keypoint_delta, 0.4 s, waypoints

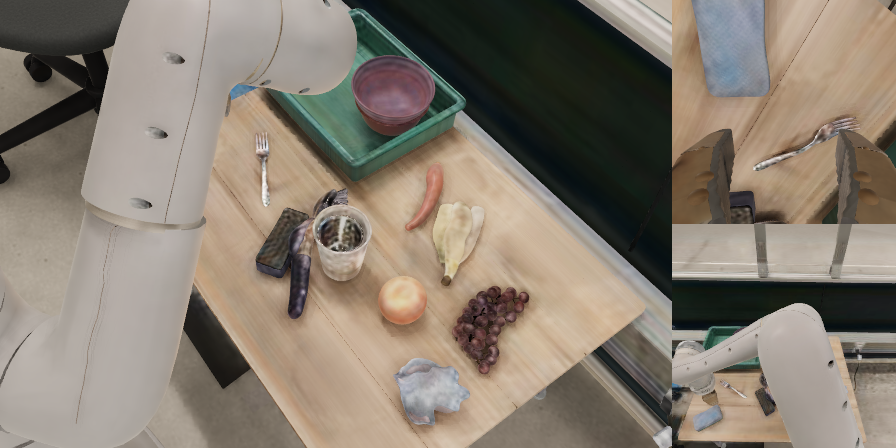R -210 936 847, 3 100 6, 42 -6 91, 95. Camera 1046, 1 82 57, 100 -1 0

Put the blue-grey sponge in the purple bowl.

R429537493493493482494507492
